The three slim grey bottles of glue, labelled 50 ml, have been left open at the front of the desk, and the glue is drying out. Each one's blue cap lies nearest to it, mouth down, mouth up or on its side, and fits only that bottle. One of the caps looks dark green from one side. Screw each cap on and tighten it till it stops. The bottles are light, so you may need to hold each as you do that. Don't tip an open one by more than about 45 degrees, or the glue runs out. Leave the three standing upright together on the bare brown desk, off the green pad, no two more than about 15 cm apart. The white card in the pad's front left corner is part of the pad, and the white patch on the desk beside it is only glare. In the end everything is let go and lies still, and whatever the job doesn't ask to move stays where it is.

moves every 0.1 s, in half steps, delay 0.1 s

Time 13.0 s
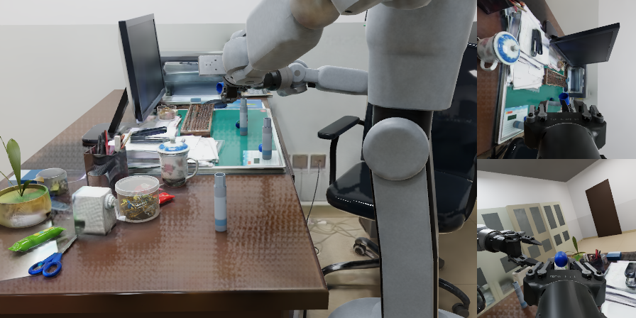C519 R482559563426504433438533571027e627571614 L484556548477537590497407537056e532490403

R503482506518500492490e491482546 L521518457491492515500
R498488508523502485490e478476557 L520522447487490522500
R498480503518500492490 L520520458491492515500
R498482499517500491490 L522518459491494515500
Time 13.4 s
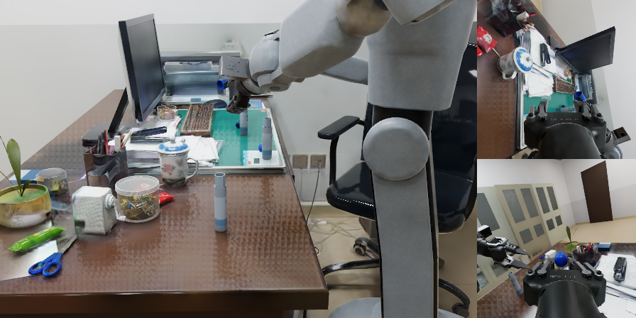C519 R483556565426520436442529576027e624566623 L487560537466540585508411545056e547492397

R496490502521500484490 L521526445485490521500
R496482502517500491490e465434602 L518524457489492514500
R497488505521500492490e458402622 L521520461489494514500e571512491
R497494501523498485490 L519526444484490523500e591512491
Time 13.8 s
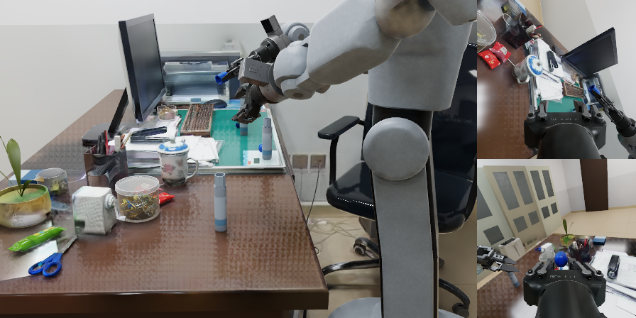C519 R481554565428534440445525580027e618557637 L491565528457542580518417553056e560492394

R496488502519498491490 L516518458489492514500
R496490502519498491490e447396573 L519520460487492513500
R497494501523498485490e435370575 L518526446482490519500
R492488509519500491490 L521524457487492511500e574508504
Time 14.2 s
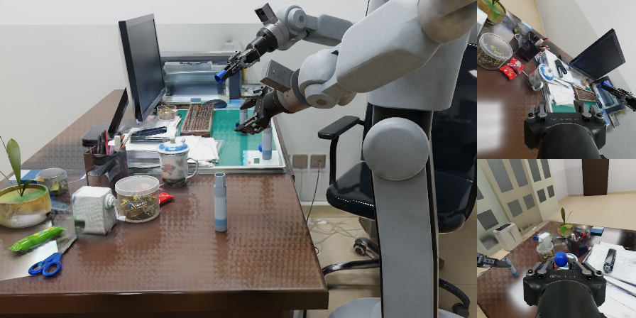C519 R481553565433548444447521582027e607537655 L494569517445544572526427564056e574492393

R494488506517498491490 L518524457486494512500e579514507
R496494502519498488490 L515526446482492519500
R490490508518500492490 L516524458487492513500
R491492507517500491490e452398514 L518526457486492512500e560504512
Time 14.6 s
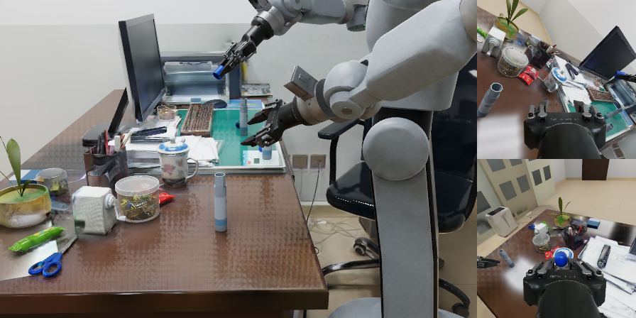C519 R480551566437560450448515584027e595516662 L497574508437545563530439573056e588492394

R494494503517498487490 L518532443478490517500e578508518
R489488507516500493490 L513526454484490511500
R491492507516500493490e462410494 L514526457484492511500
R496496502517498487490e454388487 L516532445479492516500
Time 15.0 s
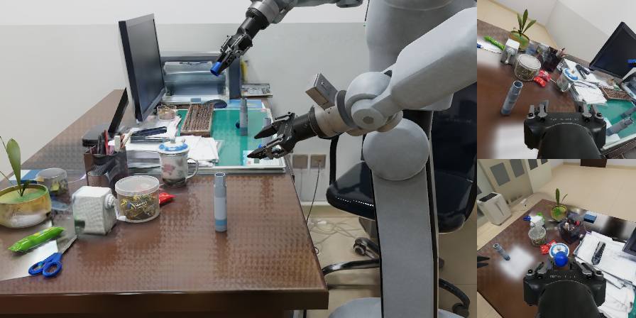C519 R479550566443570457448510585027e586498664 L500579498429545554532453582056e600492397

R489488507514498492490 L517532452483492509500e558508523
R489494507513500494490 L516532454482492508500e567514528
R494500503513500489490 L514532445477490515500
R492494502511498493490e471412471 L513530454482492510500
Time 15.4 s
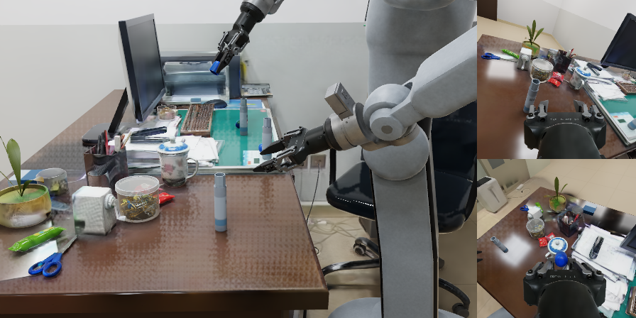C519 R478549566449578463448507585027e579481660 L503585488422545543531469590056e609493401

R491496504511498493490e475426471 L510534459484492507500
R494504506511500493490 L506532459482492510500
R495502501510500494490 L507534460483494509500e540526526
R496502502506500497490e486448473 L505522475490496506500e532518521
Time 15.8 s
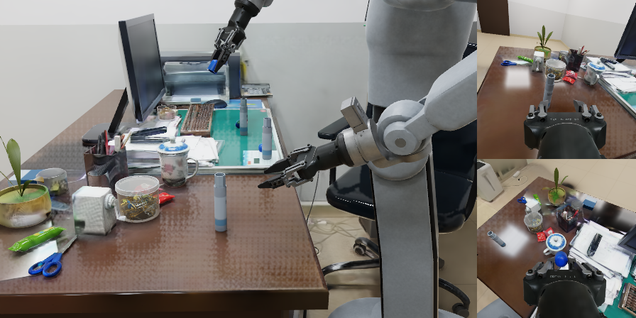C519 R477549566454583468448503585027e574467655 L505591479416544533528484594056e615497404

R495500501505500499490e489448475 L498522487491496504500
R498502503504500498490 L491524492491496504500
R497500501504500498490 L491524495491496504500
Re494458475 L493520496492496502500
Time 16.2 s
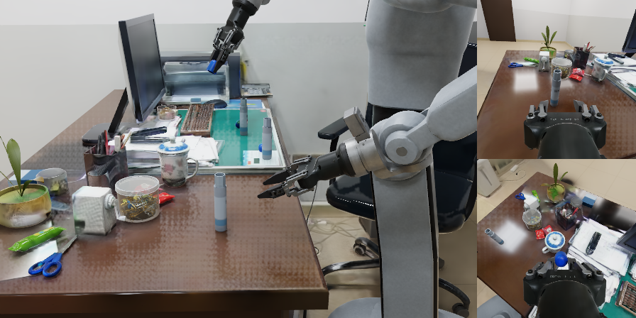C519 R476549567455585471448502585027e572459651 L504595476414543527526492596056e619502407

R498500499503500499490e495446469 L495516497495498501500
R500502504 L495512497496498502500
R499502502502500497490 L497514498495498501500
Re494448466 L497514498495498501500
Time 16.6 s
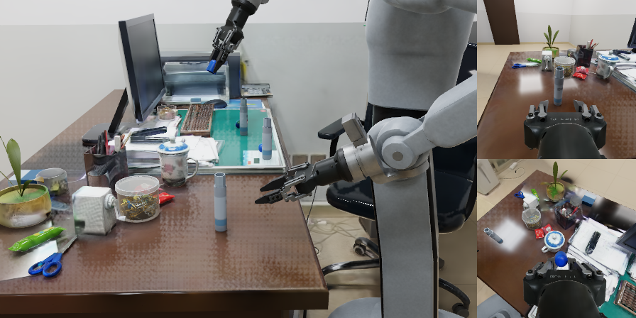C519 R476549567456585472448501585027e571454648 L503598475413543523524497597056e620506409

Re495436457 L497512498496498502500
R498498508 L498512499
L500508500
Re497472477
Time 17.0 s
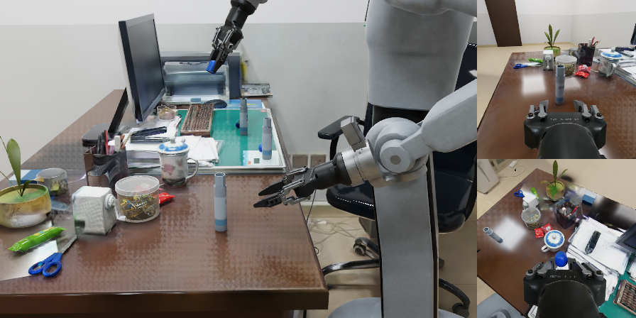C519 R476549567456586473448501585027e570448644 L502600475412542522523499597056e620509410

Re499472478
hold
hold
hold
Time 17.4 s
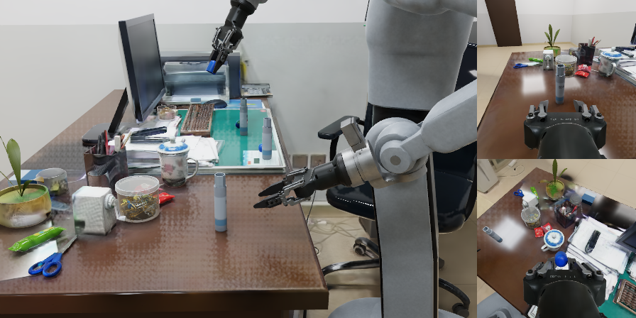C519 R476549567457586473448501585027e570446642 L502600475412542521523499597056e620509410

hold
hold
hold
hold
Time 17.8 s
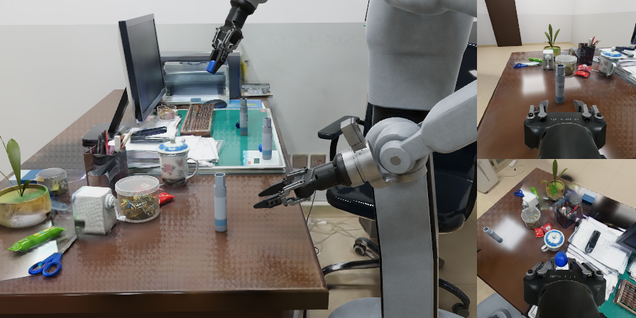C519 R476549567457586473448501585027e570445641 L502600475412542521523499597056e620510410

hold
R500500500521460512490 L473502507
R500500500541422524490 L446506512
R502502501541422524490 L431502515499500502500
R502500501536432521490e497458461 L430504512
R501502503529446517490e499460462 L438502510
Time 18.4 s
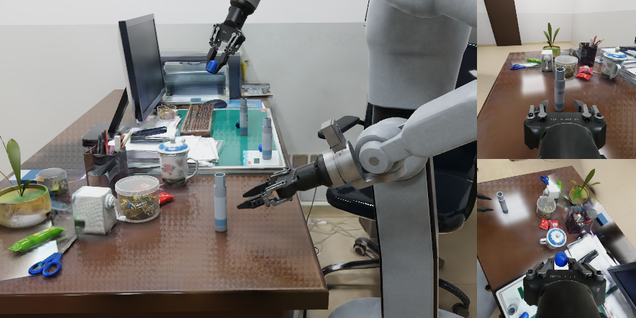C519 R476549566456586473416472547027e570441638 L492602478412543522524500597056e615518410

R500500504534436520490 L441502509e476550509
R501502503543418525490 L440506511e474552512
R501500503546414528490e498488487 L454502507
R502502504545414527490e500500500 L473502503
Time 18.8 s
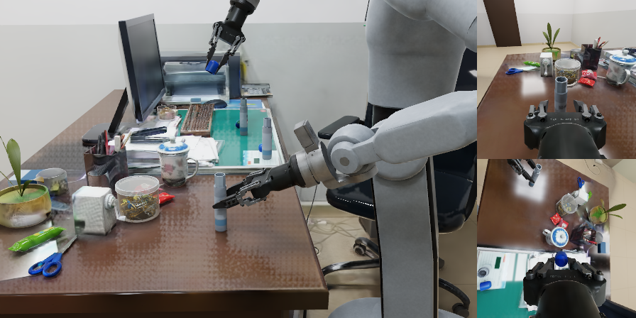C519 R476549566456586473414451486027e569434631 L480602480412542521523500597056e610528411

R504502498543414525490 L490502501500500500460
R502502501545416527490 L497500501499500502460
R501500498544414528490e500502504 L500500500500500500460
R504502500545412527490e501516522 L498500499500500500474
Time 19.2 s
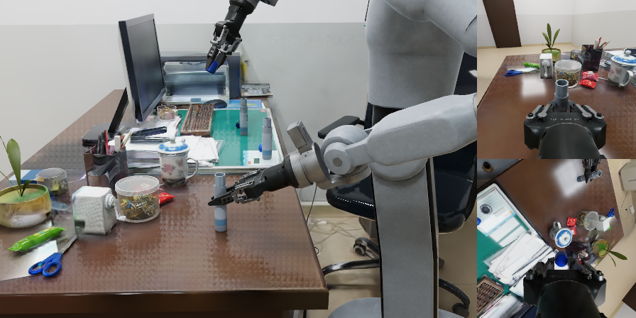C519 R476549567455585474457454423027e569432628 L478603481412542521524500597025e608530411

R506504494541414524490 L498500499500500500477
R504502493542414527490 L498500499500500500478
R506502497543414525490e502516520 L500476500500500500478
R506502497543414525490e503522527 L500452500
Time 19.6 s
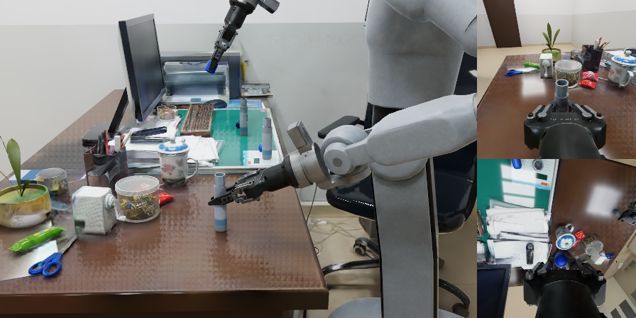C519 R476549568455585474525484405027e570433630 L478602481412542521523500597024e608530411

R502502492520452514490 L498428503
R506504494504490500490 L498422503
R502502497 L498444503
R500500496512474507490 L502448508498502503490
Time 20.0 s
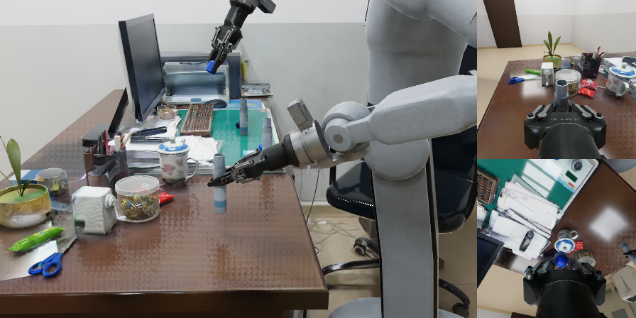C519 R476550568456585473552500415027e570435632 L478591480412542521523500597024e609524409

R501500498525448517490 L507442509497504505490
R503500499515468509490 L507434532498510508490
R504502498503494499490e500508507 L505442550495512509490e500500500
Re499510509 L505446559494512510490e495514504
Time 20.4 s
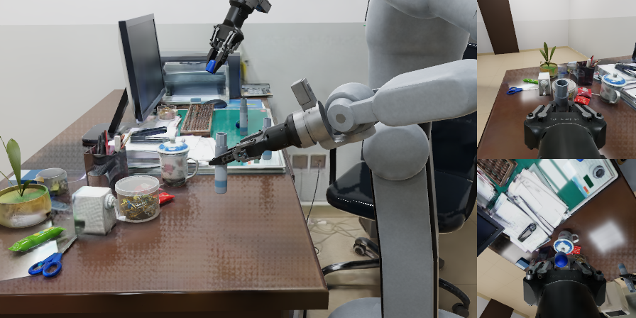C519 R476549567456586473569513429027e570435632 L479580484411540524528504596024e610520407

L504466537498506508490
L501476542497506505490
L498478559493508508490
L496468574496512511490
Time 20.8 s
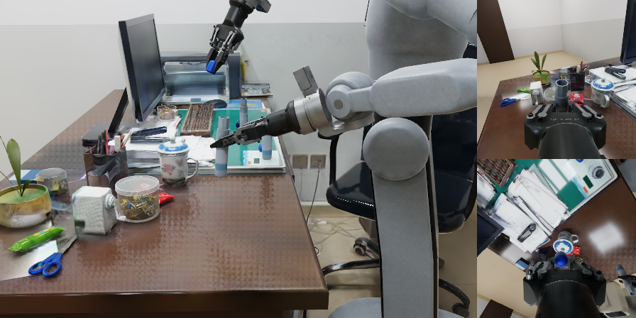C519 R476550567456586473569513429027e570435632 L479574493411536527532510594024e608524408

L499482548499508506490
L496486546497506505490
L494486561493508508490
L493480575495512509490
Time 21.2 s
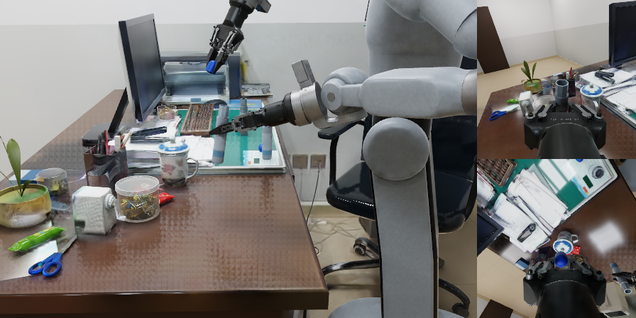C519 R476550567456586473569513429027e570436633 L479571503411533530537514592024e602531409

L496490546497508505490
L493492543496506507490
L490494559493508508490
L489490573493510508490
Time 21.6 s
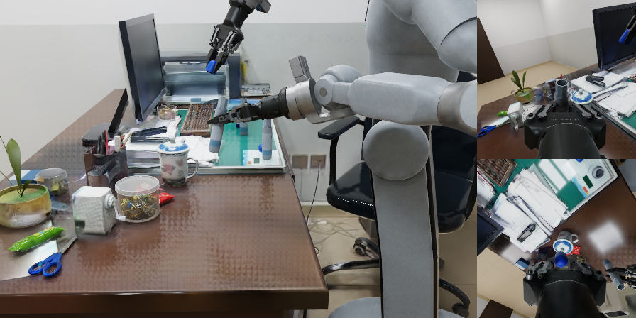C519 R476550567456586472569513429027e570436633 L477568517411530535542521588024e593540412

L494494545495506504490
L492496544497506505490
L488496560493508508490
L488496572491510507490
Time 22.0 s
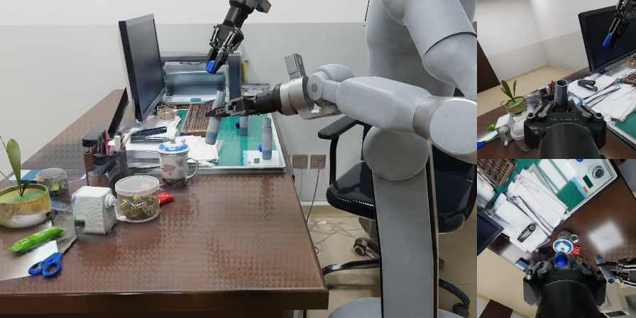C519 R476550567456586472569513429027e570436633 L476567526412528539546526585024e587549417

L494498545495506504490
L490498545496506507490
L486502559493508508490
L485502572491510507490
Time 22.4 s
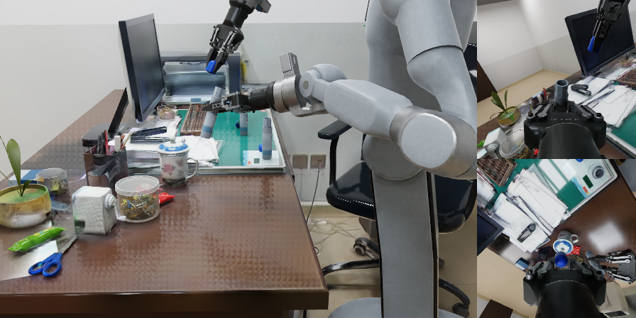C519 R476550567456586472569513429027e570436633 L473567539413525542549534580024e578557425

L491502546494506503490
L488502544495506504490
L483504560491510507490e447520534
L483506564491510507490e443520538
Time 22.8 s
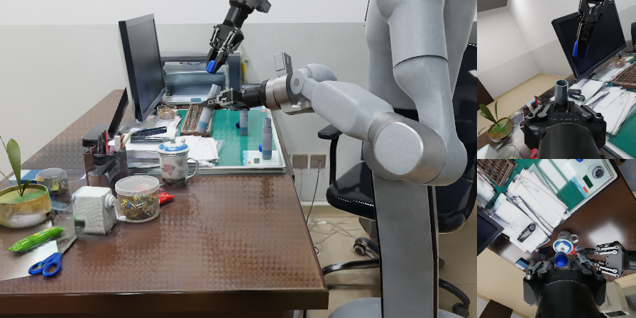C519 R476550567456586472569513429027e570436633 L470567551415525546552540576024e570563433

L489504542494506506490
L490510533495504504490
L485512533494504503490
L486512531496504502490
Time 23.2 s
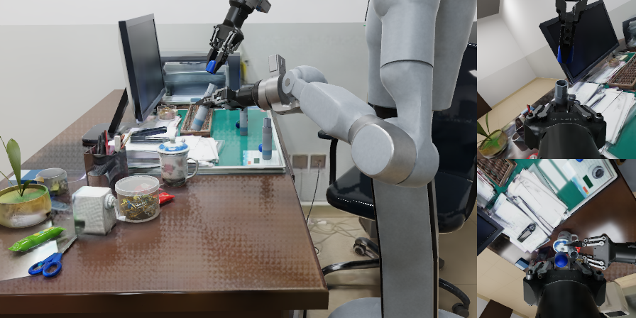C519 R476550567456586472569513429027e570436633 L467569560416524549554545571024e562566438

L490508524496504502490
L493506519
L493502517498502503490
L495504513
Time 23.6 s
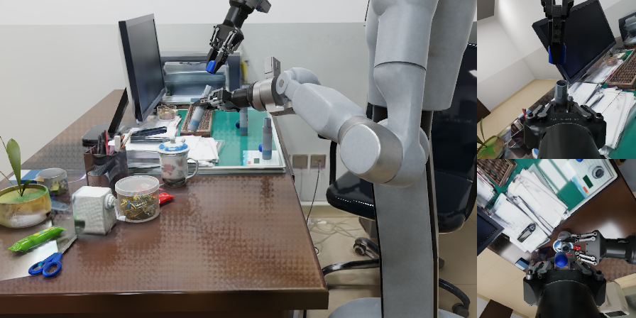C519 R476550567456586472569513429027e570436633 L465570564417524550555548569024e558567442

L497504512499502502490
L497500512e482498503
L496500514499502502490e482498503
L494502510
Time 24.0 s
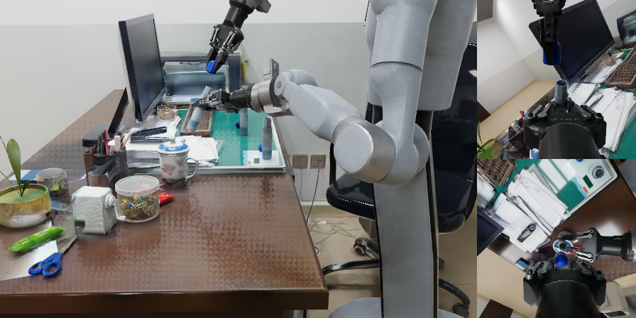C519 R476550567456586472569513429027e570436633 L464571567417523550555549568024e556567443

L497502505
L500498504
L502496504
L502498504
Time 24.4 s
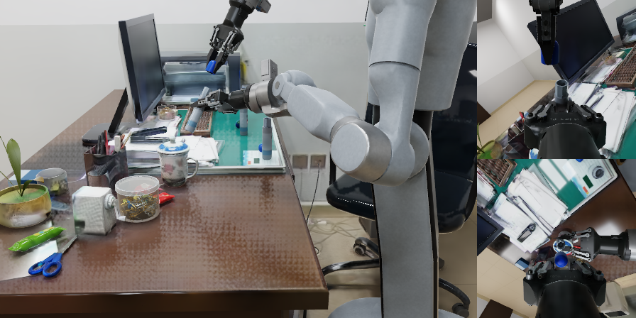C519 R476550567456586472569513429027e569436633 L464572567417523551555550567024e555567443

L501498503
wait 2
R504516505
R506532510
R507544509
R502546504
R497536498e481530512
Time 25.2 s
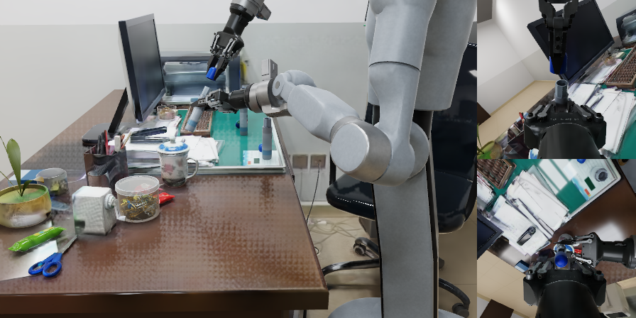C519 R476555569456585473569513429027e568439634 L464572568417523551555550567024e555567443

R494526494e482528510
R492520490
R491520492
R488524493
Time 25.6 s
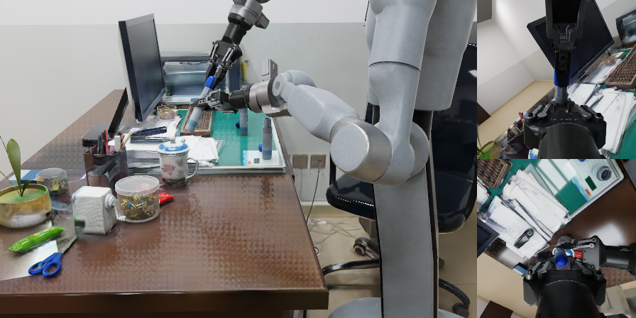C519 R475561568456586472569513429027e564443635 L464572568417523551555550567024e555567444

R488524493
R490522494e484528507
R491518495e488530512
R495510497479540488490 L502496501
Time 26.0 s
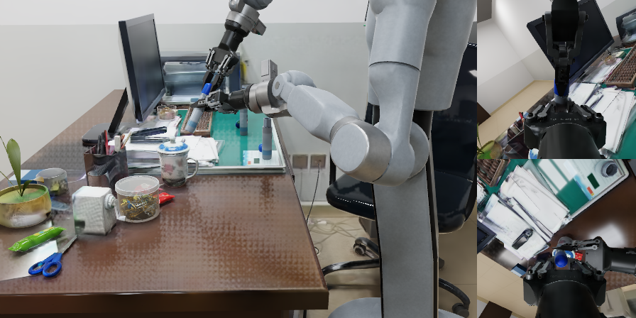C519 R473565567456586473570513429027e561448635 L463573567417524550555550567024e555567444

R497506498459580476490 L502492504
R497504501454592472490 L504490505
R497504501454592472490 L504492505
R497504501454590472490e504564537 L504492505
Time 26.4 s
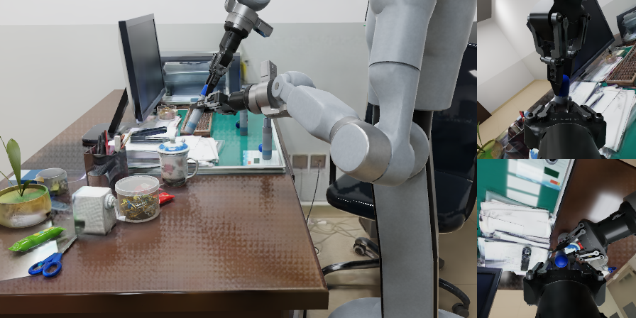C519 R473565566456586473528484405027e561455640 L463573567417524550555550567024e555567443

R497504501454590472490e505574538 L504492505
R497504501452592471490 L504492505
R497504501453592470490 L504492505
R499504502455592471490 L504494505
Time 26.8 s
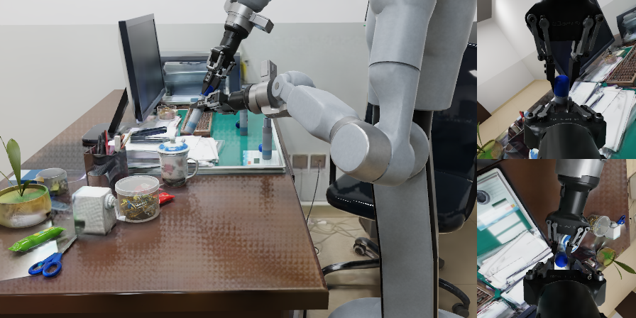C519 R473565565456586473450452428027e562468647 L463572567417524550555550567024e555567443

R499504502455592471490e508584526 L502498504
R496510500467566481490e505576519 L502500501
R493514496478538489490
R494512499490518494490
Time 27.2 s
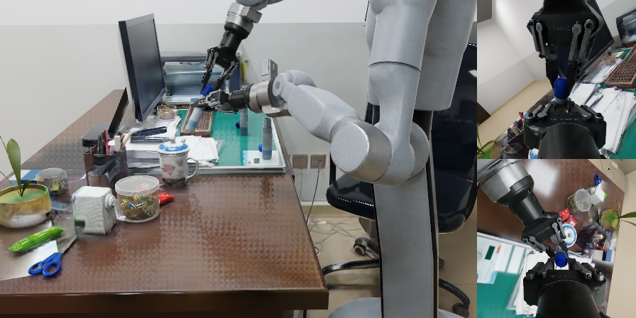C519 R472566565457586474415451482027e563481651 L464572568417524550555550567024e555567444

R495508501476546486490 L499496502
R496506502460582474490 L501494503
R497506501454592472490 L501496503
R499506506454602468490e488400474 L502494504
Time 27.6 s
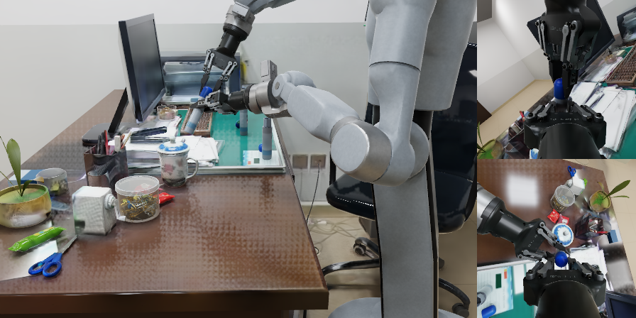C519 R472566564457586471410463524027e563483652 L463573567417524550554550567023e555567443

R502506508448616462490e492430479 L505496508
R503508511442628456490e499478495 L507496509
R505508512438638452490e502510504 L508498510
R507508511433646449490 L510498511
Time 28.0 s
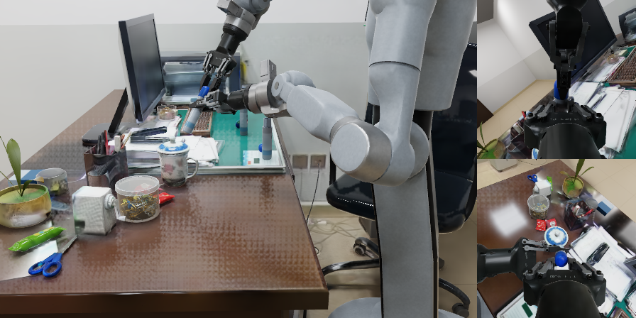C519 R470566564456585470432490573027e563475650 L462572566416523549553551568024e555567443

R514502515450612459490e507514509 L510500511501504498477
R521496519469574470490 L511504513501506498476
R517496515487536483490 L508506510499504497476
R505496503498506496490e501486498 L499508497
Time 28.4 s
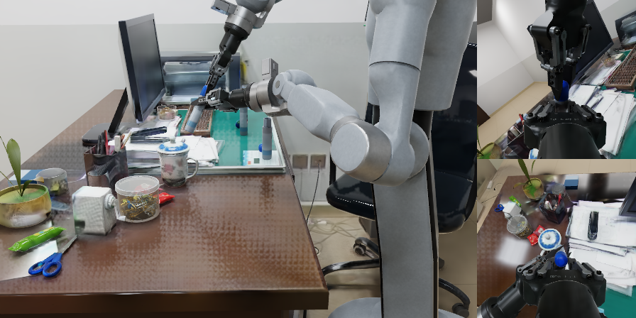C519 R472565566457586473481521596027e564477651 L464571568417522552555549567025e555567443

Re498486496 L494508494
L494510494
L494510494
L495508492
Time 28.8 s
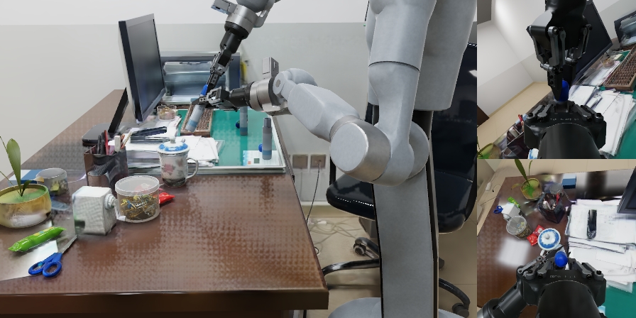C519 R472565566457586473483522596027e564475651 L464570569418523552556549567023e554567443

L497508494
L496508495
L496508495
L496508495
L497508494
L497508494
L496508495
L496508495
L497508494
R503498499500500500519 L497508494
R503498499500500500519 L497508494
R503496499500500500516 L496508495
R501498503500500500505e500470493 L504494505
R508482510e509456496 L504494505
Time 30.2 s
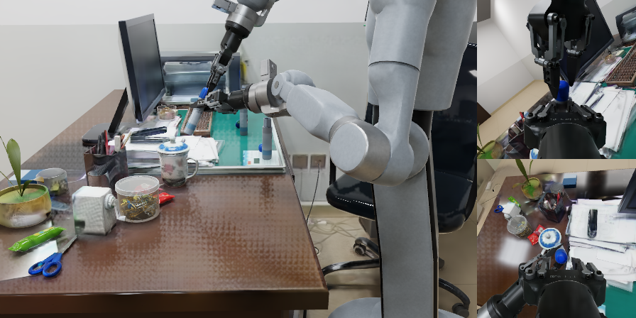C519 R473564566458586472482522596045e565474651 L463572567417524550555550567023e554567443

R514468515 L504494505
R522450518 L511484493505502496490
R529442522 L519474479508500491490
R520450517 L513474478505500491490
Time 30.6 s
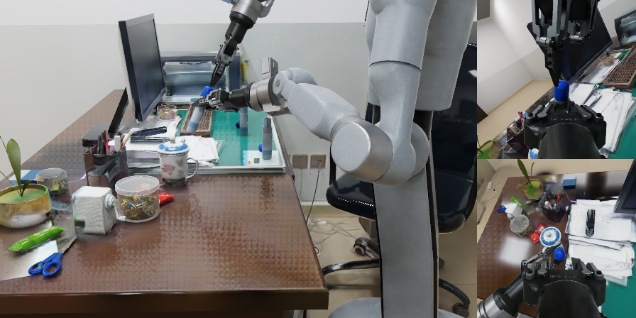C519 R476559568458587472482522596045e568467652 L465571567418524552557548567023e555566442

R524478519502500504500e533470508 L523482465506500490490e512480460
R533498522e537476512 L534490446511500486490e524470440
R533504522502500504500 L534488450510500487490
R540514526503500506500 L531498451510500487490
